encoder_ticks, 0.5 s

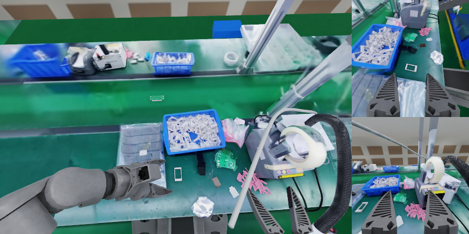R joints -159 5 8 -163 6 -4 7, 306 -255 160, 94 1 -34, 0 -100 -2, 119. L joints 53 68 24 -145 -43 67 -36, 357 67 65, 14 -53 -83, -97 -26 0, 99. Camera 306 36 651, 46 -1 -89, -1 -100 1
239,2103,2134,193,2118,2001,2129,119,2647,2824,2324,394,1555,2805,1643,99

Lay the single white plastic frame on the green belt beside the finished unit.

239,2103,2134,193,2118,2001,2129,119,2491,2795,2486,428,1629,2808,1568,99
